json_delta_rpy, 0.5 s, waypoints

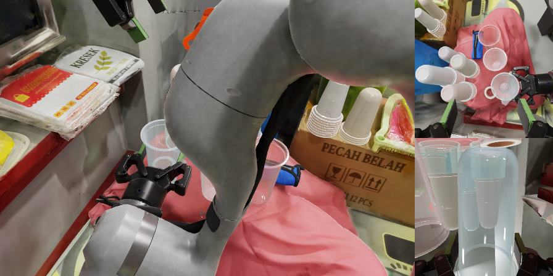R 443 99 153, 98 -20 -2, 20 98 3, 78. L 476 107 420, -1 -51 -86, -96 25 -14, 87. Camera -72 22 668, 73 -2 -68, 0 -100 3

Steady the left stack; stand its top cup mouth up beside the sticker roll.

{"right": {"position": {"x": 11.8, "y": -6.4, "z": -41.9}, "rotation": {"roll": -1.4, "pitch": -0.7, "yaw": 1.4}}, "left": {"grip": 1.00}}
